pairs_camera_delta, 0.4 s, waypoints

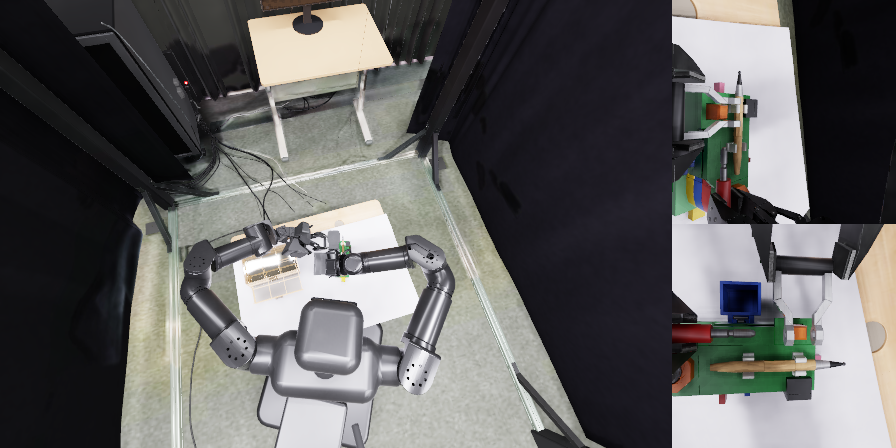R 3 177 1181, 7 17 98, 100 -3 -7, 13. L -51 84 1209, 87 18 46, 1 92 -38, 45. Camera 1294, 2 -38 -92

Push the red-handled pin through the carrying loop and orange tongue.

R: position x=+0 y=-6 z=+4 rotation rx=+0.0 ry=+0.0 rz=-0.1 grip=-13 | L: position x=-1 y=+3 z=+6 rotation rx=-0.2 ry=-0.2 rz=+0.1 grip=-45
